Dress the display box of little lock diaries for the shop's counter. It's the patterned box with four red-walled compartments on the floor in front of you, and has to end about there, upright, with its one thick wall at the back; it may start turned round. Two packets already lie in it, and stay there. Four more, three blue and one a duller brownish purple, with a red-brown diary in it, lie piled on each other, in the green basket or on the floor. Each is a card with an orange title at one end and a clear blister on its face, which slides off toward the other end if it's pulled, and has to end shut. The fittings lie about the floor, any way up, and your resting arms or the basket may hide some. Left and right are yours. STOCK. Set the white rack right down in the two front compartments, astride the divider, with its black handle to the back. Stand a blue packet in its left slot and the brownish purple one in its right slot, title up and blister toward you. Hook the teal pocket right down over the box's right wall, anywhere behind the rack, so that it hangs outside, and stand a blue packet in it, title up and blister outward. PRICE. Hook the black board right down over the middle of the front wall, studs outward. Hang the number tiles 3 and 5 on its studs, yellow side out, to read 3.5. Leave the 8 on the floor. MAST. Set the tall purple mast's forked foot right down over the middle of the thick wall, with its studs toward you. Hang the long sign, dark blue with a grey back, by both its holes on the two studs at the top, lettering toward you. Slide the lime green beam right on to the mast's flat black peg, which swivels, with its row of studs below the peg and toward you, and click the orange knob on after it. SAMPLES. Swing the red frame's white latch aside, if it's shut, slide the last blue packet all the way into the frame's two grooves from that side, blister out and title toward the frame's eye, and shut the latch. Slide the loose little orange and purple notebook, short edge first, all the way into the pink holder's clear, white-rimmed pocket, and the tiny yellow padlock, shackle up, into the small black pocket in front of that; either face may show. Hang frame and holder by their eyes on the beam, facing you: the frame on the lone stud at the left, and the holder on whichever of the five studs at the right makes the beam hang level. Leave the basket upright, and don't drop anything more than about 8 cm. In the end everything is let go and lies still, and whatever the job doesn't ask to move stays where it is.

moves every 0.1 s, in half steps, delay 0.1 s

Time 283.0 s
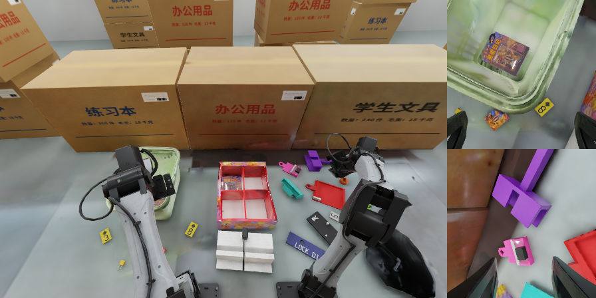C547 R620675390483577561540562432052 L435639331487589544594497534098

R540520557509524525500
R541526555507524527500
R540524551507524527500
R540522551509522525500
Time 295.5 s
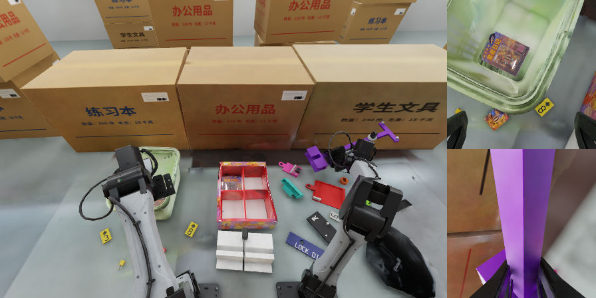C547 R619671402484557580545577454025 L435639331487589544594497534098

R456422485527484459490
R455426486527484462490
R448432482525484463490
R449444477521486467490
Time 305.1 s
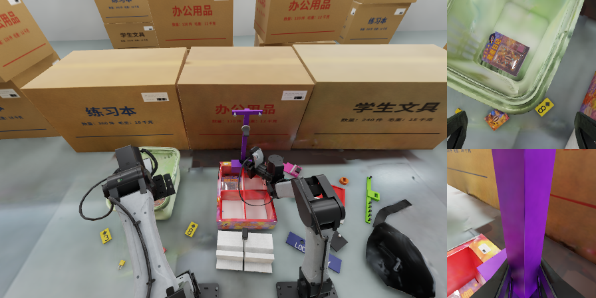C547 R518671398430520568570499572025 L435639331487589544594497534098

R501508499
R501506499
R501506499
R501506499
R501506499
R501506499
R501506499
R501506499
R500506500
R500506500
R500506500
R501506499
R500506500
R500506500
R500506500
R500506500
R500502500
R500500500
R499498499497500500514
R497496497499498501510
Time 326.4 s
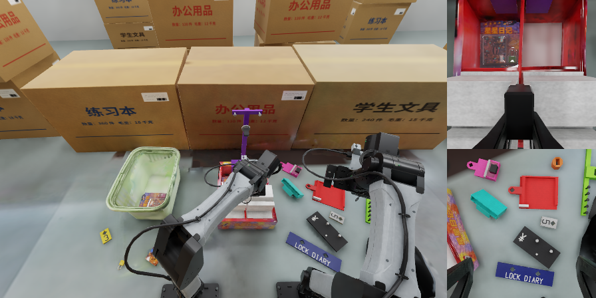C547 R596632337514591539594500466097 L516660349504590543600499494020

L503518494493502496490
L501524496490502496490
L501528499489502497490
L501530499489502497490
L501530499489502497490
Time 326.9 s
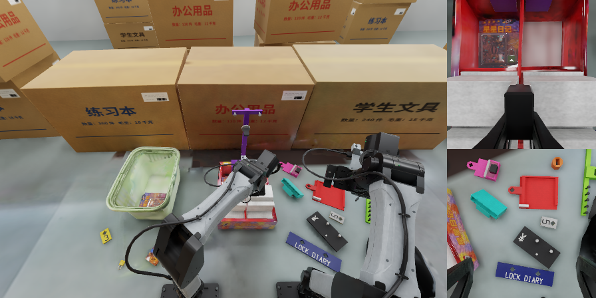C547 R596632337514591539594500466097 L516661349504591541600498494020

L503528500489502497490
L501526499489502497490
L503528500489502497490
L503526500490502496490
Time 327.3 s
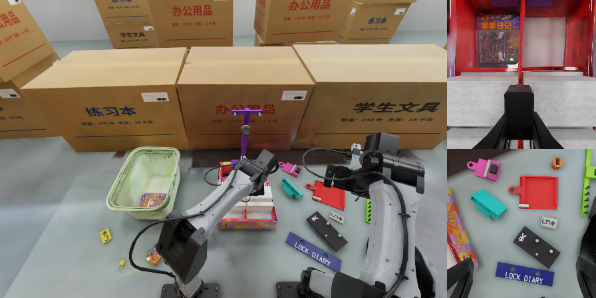C547 R596632337514591539594500466097 L515664350504592538600498494020

L504522499492502497490
L504522501492502497490
L504524501492502497490
L504524504493502496490
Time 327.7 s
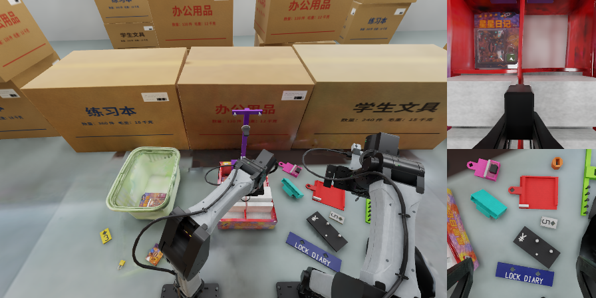C547 R596632337514591539594500466097 L516667351504593537600499494020

L503522503493502496490
L504524501496502496490
L504526501496502496490
L504528501
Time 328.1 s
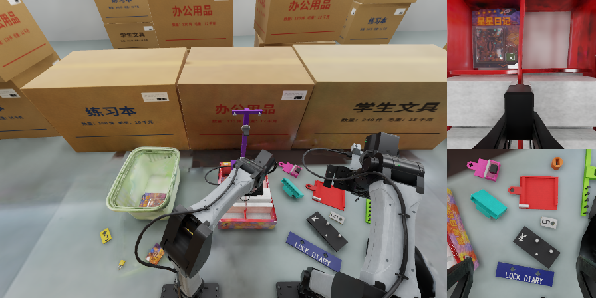C547 R596632337514591539594500466097 L516669352504594535600498494020

L504528501
L504526501
L504528501
L504528501
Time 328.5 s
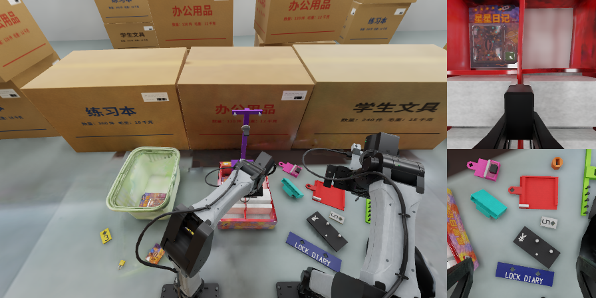C547 R596632337514591539594500466097 L515671352504594535600498494020

L504528501
L504526501
L504528501
L504526501
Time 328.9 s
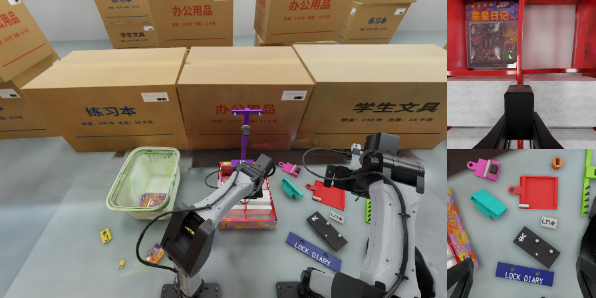C547 R596632337514591539594500466097 L516674352504594535600498494020

L504528501
L504528501
L503526503
L503528500
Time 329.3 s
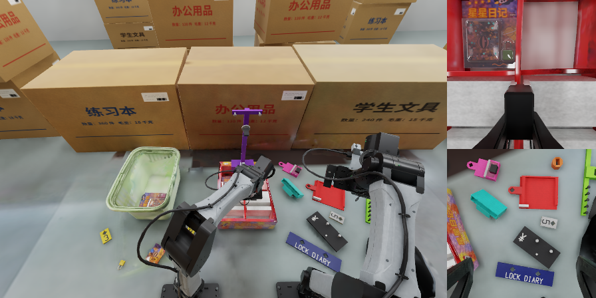C547 R596632337514591539594500466097 L516677352504594535600498494020

L501528499
L499528496496502499490
L499522496
L500516497
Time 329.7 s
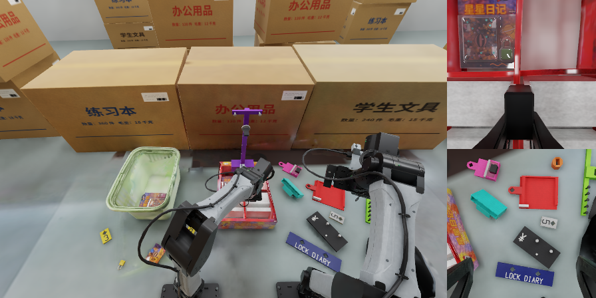C547 R596632337514591539594500466097 L516679352504594535600498494020

L499516496
L499516496
L499516496
L500516497
L499514496
L500512494
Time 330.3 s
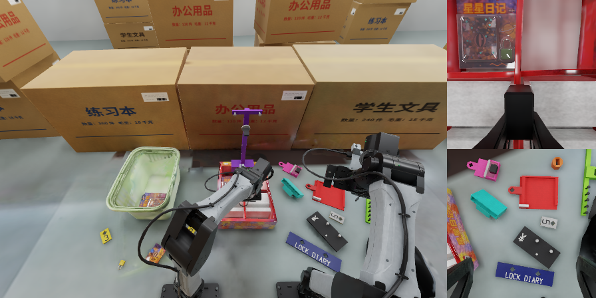C547 R596632337514591539594500466097 L515680352505594534600497494020

L500500500500500500490
L500500500
hold
hold
L494502492497500503514
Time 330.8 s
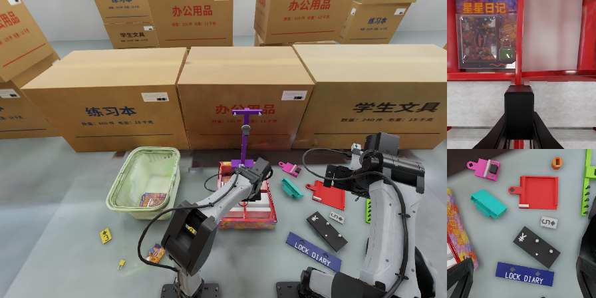C547 R596632337514591539594500466097 L515680352505594534600497494020

L489506486494500506508
L491484477494500506506
L491462469494500506500
L494444469496500504500
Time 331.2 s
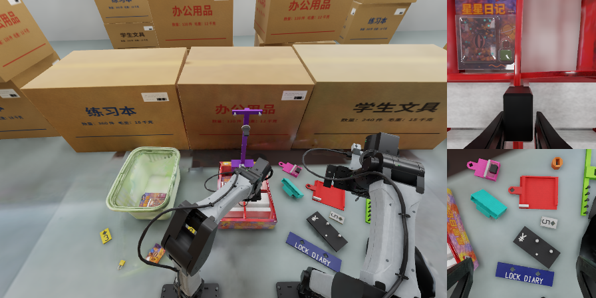C547 R596632337514591539594500466097 L515680352504594533600498494028

L499428473500500500500
L501432476
L496444476
L493460476
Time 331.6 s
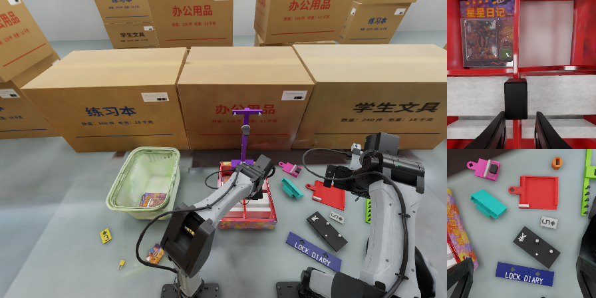C547 R596632337514591539594500466097 L516673351506594534600497492028

L491468477
L491472480
L494470483
L494470483
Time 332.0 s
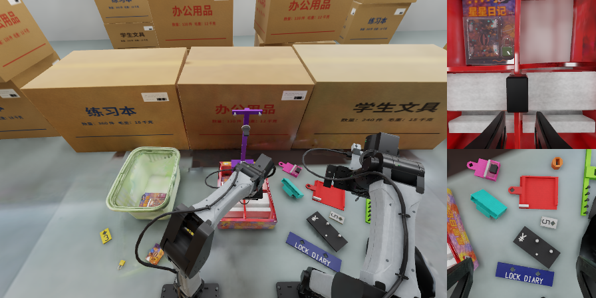C547 R596632337514591539594500466097 L516673350505594533600498492028

L496470484
L494474486
L496484490
L496494493
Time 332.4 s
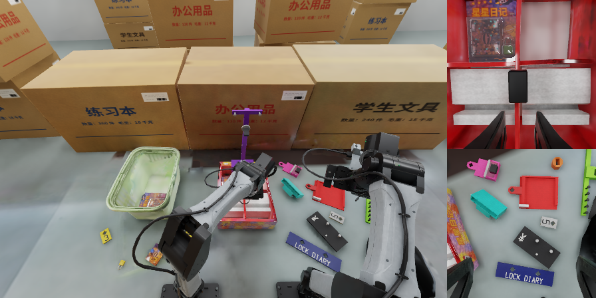C547 R596632337514591539594500466097 L516669349505594534600497493028

L497502497
hold
hold
L501502501
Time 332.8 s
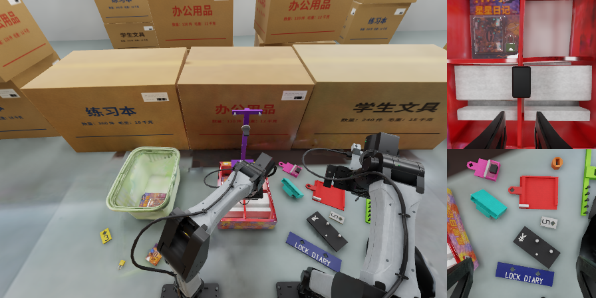C547 R596632337514591539594500466097 L515669348505594533600497494028

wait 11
R496512507501490493486 L473494493500500497515
R492526517503482486486 L445486485499500499515
R490534524507476479492 L422480473497500497508
R492526531513474473482 L409472472496498496519
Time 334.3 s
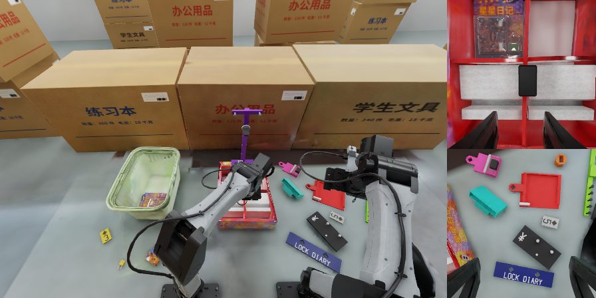C547 R594638338514592538596497472084 L510667347505594535600497495042

R497518537520474469482 L409474469494500497518
R501512541521474467490 L417482468493502499510
R501512544521474467481 L418486463492502500519
R503510548523474466482 L418486463492500497518
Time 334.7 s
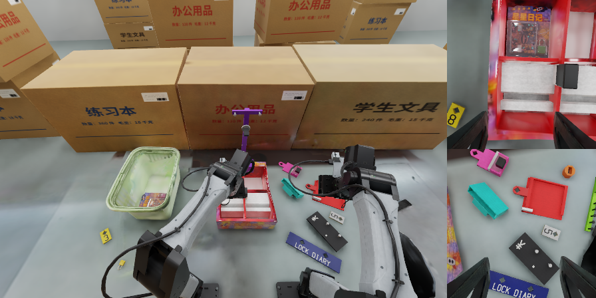C547 R592644342519588544598487484058 L495661345505593537600495499069

R500510548523474466491 L421486463492500497509
R500510548524476465481 L422484465494498497519
R499506549524476465481 L424486463494498497519
R500504548525478466490 L428488465494498497510
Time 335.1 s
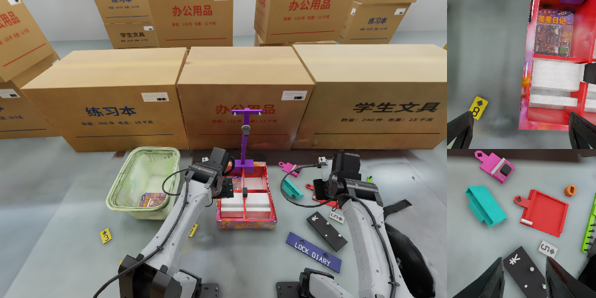C547 R589651346524583551597474497031 L481656342504592539600494504096

R499504547525478466489 L426486466494496497500
R497506545524478465490 L426486466494494497500
R494504545523478466495 L429484469497494497500
R493504544523478466500 L429478472500492497500
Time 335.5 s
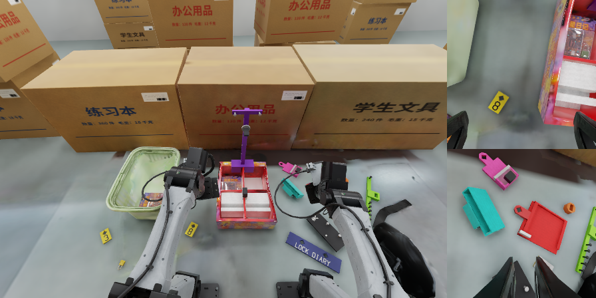C547 R587658351528576559592461507021 L467653338500592539599495512097

R492504542523478466500 L431474476503492497500
R492506540521480467500 L432470477503490497500
R490506538518480467500 L432466480504490499500
R489508537518480467500 L431466482506490500500
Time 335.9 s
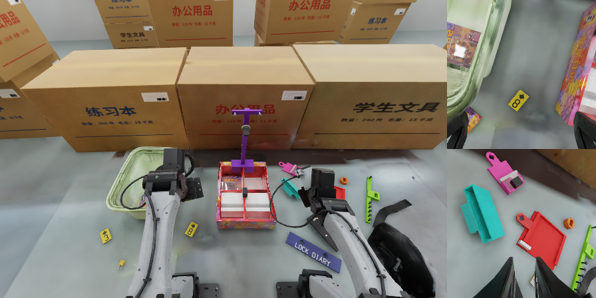C547 R584665354530570565584449516021 L454648335494591541597496523097

R486516534516480467500 L431466482506490500500
R482532530510478467500 L434468482506490500500
R480534528507478467500 L445470485506494500500
R483528525507480470500 L456476487504496499500
